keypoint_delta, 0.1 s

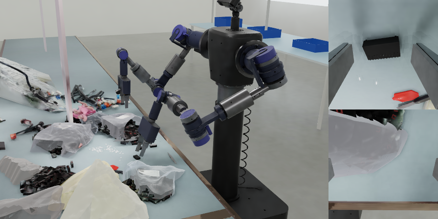R -249 760 2189, -1 100 -1, -35 0 94, 90. L -125 847 1696, -35 92 -14, 40 1 -92, 51. Camera 883, 0 34 94, 100 0 0

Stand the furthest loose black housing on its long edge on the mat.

R500500500500500500500500500 L477493490539512512529510517
